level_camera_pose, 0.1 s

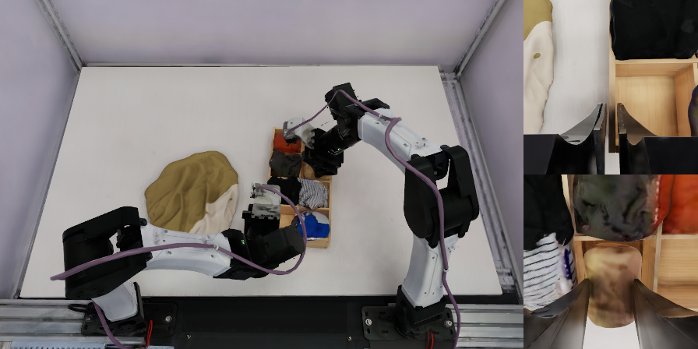R 139 882 530, -50 86 7, 10 -2 99, 35. L 6 885 389, 9 45 89, 99 -1 -10, 6. Camera 947, 0 87 50, 100 0 0
R535721383450586507510498599035 L501721347509545589599499490006

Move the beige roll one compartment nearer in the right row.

R534722384451587506510499599000 L501721347509545589599499490000
